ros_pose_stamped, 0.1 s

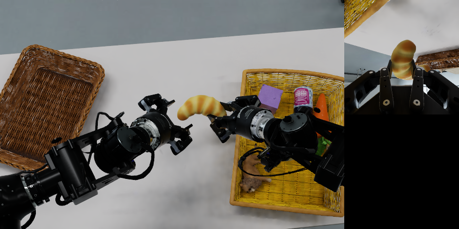R 474 -81 167, 50 48 -72, -68 74 2, 40. L 454 14 215, 50 -48 -72, 82 53 22, 66. Camera 99 56 1167, 35 -2 -94, -7 -100 0
right_pose: {position: {x: 0.4743, y: -0.0809, z: 0.1666}, orientation: {x: -0.333, y: 0.865, z: 0.144, w: 0.346}}
right_gripper: {position: 0.0400}
left_pose: {position: {x: 0.4545, y: 0.0144, z: 0.2145}, orientation: {x: 0.479, y: 0.794, z: -0.084, w: 0.366}}
left_gripper: {position: 0.0665}

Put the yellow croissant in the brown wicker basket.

right_pose: {position: {x: 0.4745, y: -0.0809, z: 0.1668}, orientation: {x: -0.334, y: 0.865, z: 0.143, w: 0.347}}
right_gripper: {position: 0.0000}
left_pose: {position: {x: 0.4621, y: 0.0076, z: 0.2052}, orientation: {x: 0.479, y: 0.794, z: -0.084, w: 0.366}}
left_gripper: {position: 0.0663}
